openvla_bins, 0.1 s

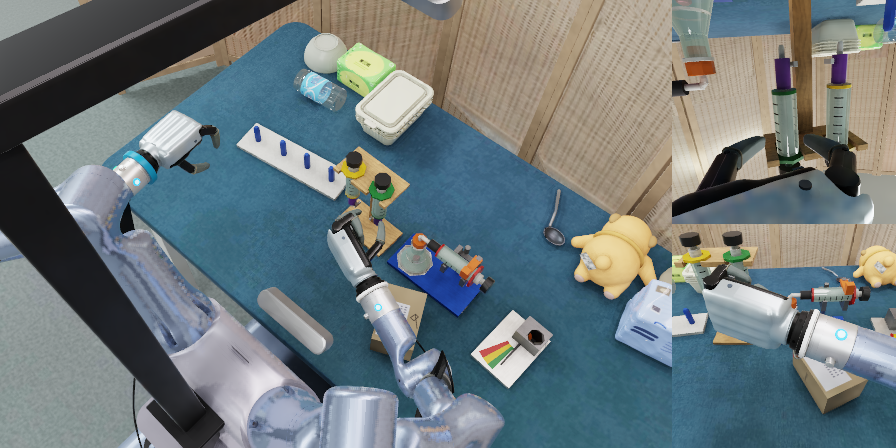R 64 -9 1200, 53 -71 46, -84 -50 21, 39, tips 3 69 132, 5 130 140, -7 87 84, -25 86 81, -44 91 80. L -247 -135 1237, 50 27 82, 45 -89 2, 32, tips -1 66 136, 1 122 144, 11 83 87, 29 84 82, 48 90 80. Camera 1196, 0 -51 -86

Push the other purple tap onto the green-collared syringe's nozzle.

130 133 124 127 118 138 118 128 128 128 128 128 128 128 128 128 128 128 128 128 128 128 128 128 128 128 128 128 103 128 128 128 128 128 128 128 128 128 128 128 128 128 128 128
